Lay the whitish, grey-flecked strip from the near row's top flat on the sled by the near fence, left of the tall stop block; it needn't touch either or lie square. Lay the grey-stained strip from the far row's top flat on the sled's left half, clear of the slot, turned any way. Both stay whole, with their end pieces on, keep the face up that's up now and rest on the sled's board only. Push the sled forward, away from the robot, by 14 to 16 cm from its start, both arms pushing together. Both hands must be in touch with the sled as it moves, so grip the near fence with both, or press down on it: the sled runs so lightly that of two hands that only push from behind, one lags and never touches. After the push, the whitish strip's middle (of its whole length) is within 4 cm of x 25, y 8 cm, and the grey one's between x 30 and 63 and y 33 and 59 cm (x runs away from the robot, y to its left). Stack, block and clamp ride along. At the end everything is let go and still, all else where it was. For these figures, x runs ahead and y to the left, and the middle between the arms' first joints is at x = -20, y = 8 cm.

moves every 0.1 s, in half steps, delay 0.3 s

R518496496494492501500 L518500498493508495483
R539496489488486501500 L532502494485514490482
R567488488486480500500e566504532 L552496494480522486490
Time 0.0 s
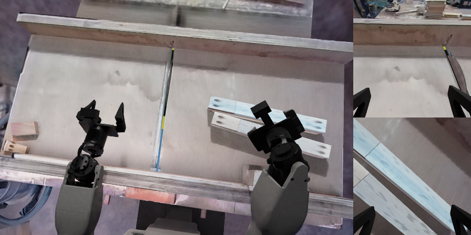C579 R556695282507582557584464541089e527693155 L434694298513535593599499487089e419685140

R579484488484476500500e577502539 L562490495478526487500
R569488488482474504500 L568492494478528489500
R569486488480472502500 L566492494481528490500
R581486484480474500500 L568496494483530492500
R581484486482474500500e663462500 L566496494483530494500e450510556
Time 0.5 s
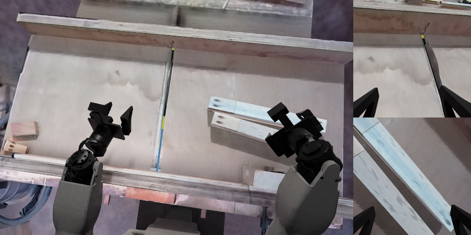C579 R565693278496588547577472557089e539693160 L446695296531547582595485472071e416687144

R574486479482474502500e689440477 L566498494485530496500e443508561
R577488467478470503500e713416460 L564500494488532499500
R586492447474464501500e725392446 L562502495490532501500
R593490434472460501500e726374440 L566502496492532501500
R593490418472456499500e711368430 L562504497495532505500
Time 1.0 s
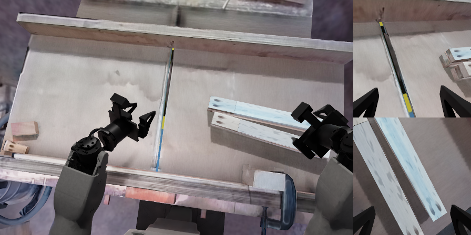C579 R578689276486593535565482574089e565689163 L465694292555556562583473452071e407689157

R591490402470454500500e694362422 L556506499497532508500e376470628
R583490389473454497500e670364411 L562506498497536510500e392466638
R574492380475456497500e645366402 L568504498499540512500e413464646
R559494376479460494500e618374393 L571504501503542512500e435462649
R539500376483464494500e589386388 L575502503506542513500e454460651
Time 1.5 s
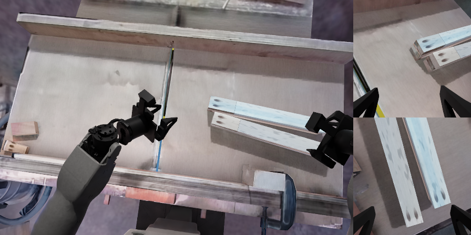C579 R586689268480595522551491586089e588677155 L483694288569560542568468434071e390687176

R522504379487470495500e561400388 L581504500506544513500e468458655
R506506380491472495500e539410387 L585504500508546515500e481454661
R500510381493476495500e524414386 L591504499510550517500e492448668
R497510379493476495500e516414385 L595504501514554518500e505440677
R495510380493476495500e506416384 L599506500517556520500e516432685
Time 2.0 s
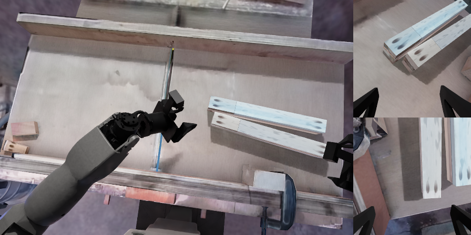C579 R595689250480597510533498594089e604660139 L498696285573564523550472418071e381682200

R495510378496476497500e494424384 L605508501519560522500e529424692
R493512376496476497500e478434384 L607510501523564523500e544416698
R493512374496476497500e462446386 L611510501525566525500e557408703
R492510402496484498500e463464412 L617510500527570525500e573398705
R492510431496490500500e470478439 L625510499527574527500e592390706
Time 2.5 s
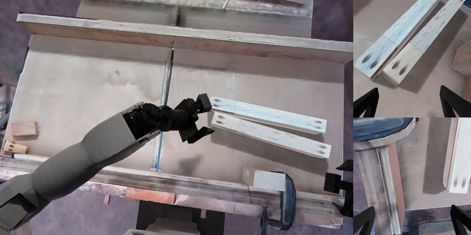C579 R595690234482598505522499598089e606650123 L512696282573568508530478407071e382676221

R496508466 L603508502525562523500e580398680
R501502494 L601508504525562523500e587394673
R504500502 L593508507525560523500e590392662
R504500502 L588508509525556521500e592396648
R504500502 L570504512520546518500e577408624
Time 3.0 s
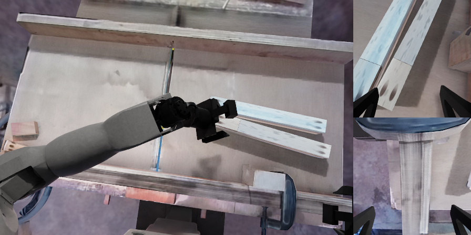C579 R593691219482598501513501599089e601644110 L525698279568574496508487401071e388668241

R504500502 L560500513518540516500e571414606
L550498514516532514500e563424587
L542494517513524508500e552438566
L534490516511516505500e540454548
L524488513506510501500
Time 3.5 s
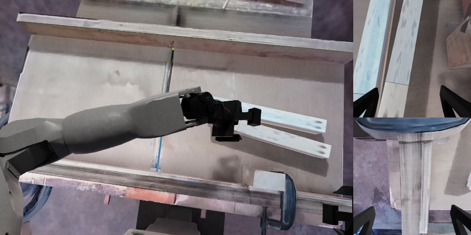C579 R593691219482598502513501599089e601644110 L536701277558580486484495401071e399656259

L517496504502508502500
L514502502502508502500
L513502505502506502500
L511496505e510482515
L505496507e503484510
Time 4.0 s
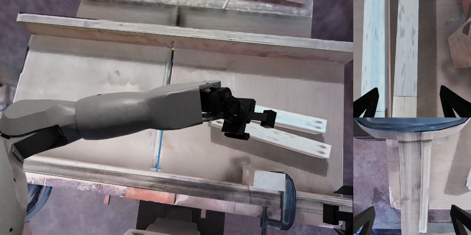C579 R594691219482598502513500599089e601644110 L542700279552584484472499404071e407647268

L501496508
L501498506
L501498506
hold
hold
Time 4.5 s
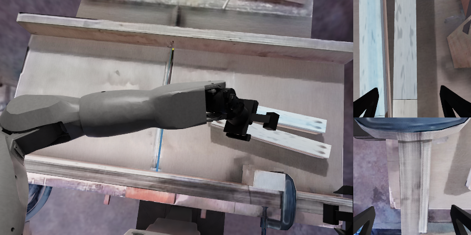C579 R594691219482598502513500599089e601644110 L544701278551585483469499405071e409645270

hold
hold
L516508498500500500484
L532514494500500500484
L551522486500500498490
L562524478
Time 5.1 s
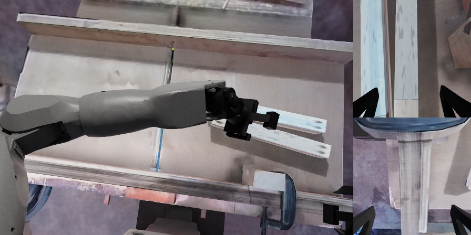C579 R594691219482598502513500599089e601644110 L544701279551584483469500405067e410645270

L562534476e560512497
L558538483e560512495
L548546484
L543550487
L533554488
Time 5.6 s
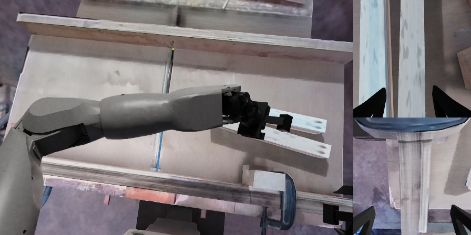C579 R594691219482598502513500599089e601644110 L555707277552584484470500405053e420649269

L525554487
L513534490500502502473
L505516495502500502473
L500504500502500500484
L498502500502500500485
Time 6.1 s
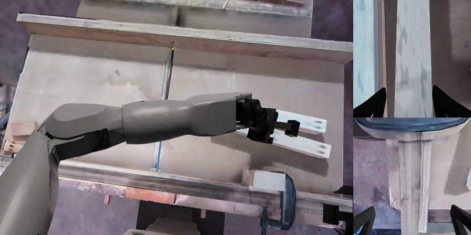C579 R594691219482598502513500599089e601644110 L564718275552583483470499405048e429653266

L498502500502500500485
L500486502
L500470500
L500446498
L500426500
L503440508
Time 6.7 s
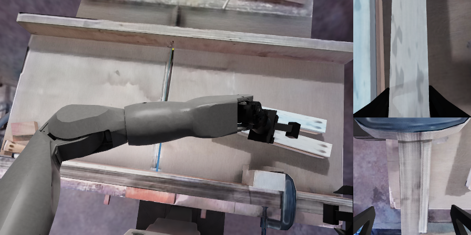C579 R594691219482598502513500599089e601644110 L564718274552584484470500405043e430653266

L503468508
L498494500
hold
hold
hold
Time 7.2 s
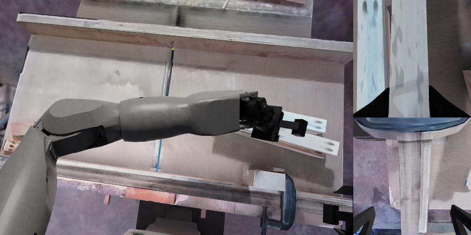C579 R594691219482598502513500599089e601644110 L564708275552584485470502405043e429650269

L502496500
L502496500
L502496502
hold
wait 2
L480500498
